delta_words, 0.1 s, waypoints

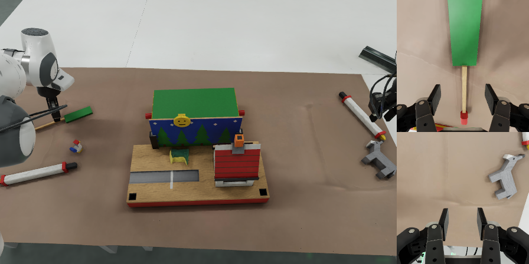R 516 562 445, 0 100 0, 100 0 4, 40. L -561 778 630, -23 96 -13, 48 -1 -88, 69. Camera 827, 0 82 57, 100 0 0

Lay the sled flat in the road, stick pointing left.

R right 0 cw 1 open 1 L left 1 down 1 near 4 tipaway 0 close 1
